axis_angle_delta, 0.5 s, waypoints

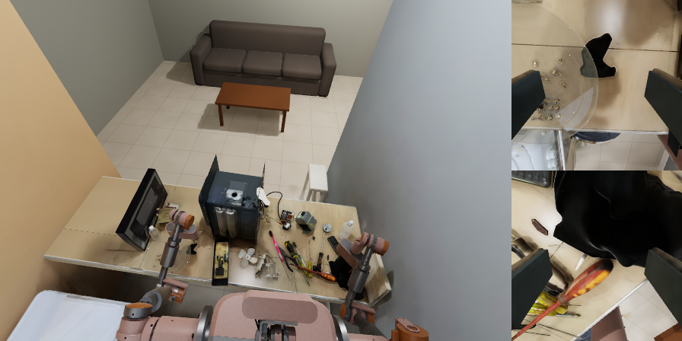R 393 -390 117, 0 -3 -100, -78 -63 2, 70. L 449 427 119, 6 0 -100, 0 -100 0, 74. Camera -68 56 1307, 66 3 -75, 7 -100 2

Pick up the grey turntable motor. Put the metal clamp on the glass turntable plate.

right position: 13.9 5.1 -0.3; rotation: -0.29 -0.13 -0.95 27.0; gripper: 4.5
left position: 3.2 6.2 -2.7; rotation: 0.05 -0.99 0.16 19.6; gripper: 5.5
